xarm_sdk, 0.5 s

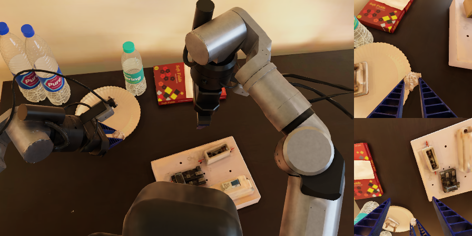R 442 -22 175, 0 3 -100, -98 -17 0, 79. L 402 192 68, 44 -55 -71, -78 -62 -1, 27. Camera -41 -34 994, 49 7 -87, 14 -99 0
right.set_servo_cartesian([442.1, -21.5, 174.7, -179.7, 1.8, -80.0])
right.set_gripper_position(653)
left.set_servo_cartesian([401.6, 192.3, 67.7, -179.5, -44.8, -51.8])
left.set_gripper_position(225)

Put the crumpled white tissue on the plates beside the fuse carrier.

right.set_servo_cartesian([441.9, -21.6, 174.5, -179.7, 1.7, -80.0])
right.set_gripper_position(657)
left.set_servo_cartesian([457.8, 222.7, 51.3, -179.9, -45.1, -39.3])
left.set_gripper_position(0)
